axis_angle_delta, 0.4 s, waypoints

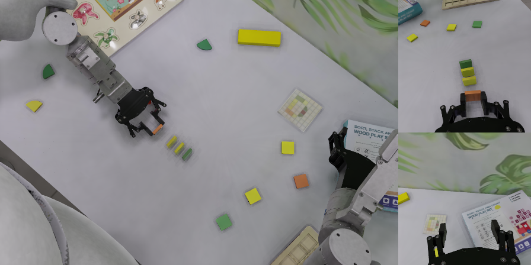R 462 -205 193, 80 16 -57, 17 -98 -3, 71. L 290 128 39, -4 -85 -53, -99 10 -8, 24. Camera 166 -95 1004, 17 14 -98, 63 -77 0

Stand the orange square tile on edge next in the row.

left position: -0.1 -0.6 -1.2; rotation: -0.80 0.44 0.41 12.2; gripper: 1.6
